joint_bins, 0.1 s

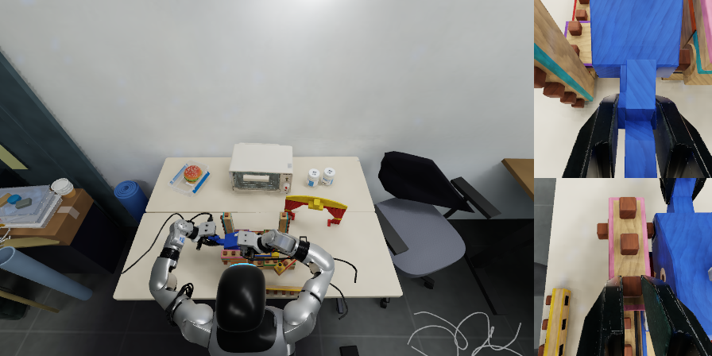R joints -84 -49 47 -16 65 59 33, 254 34 143, 1 71 -70, 100 -2 0, 13. L joints -70 66 -46 26 -32 10 -83, 315 138 108, -1 -71 -70, -100 2 -1, 20. Camera -111 -44 1030, 63 -2 -78, -2 -100 1

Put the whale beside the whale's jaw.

128 128 128 128 127 128 128 0 128 128 128 128 128 128 128 14
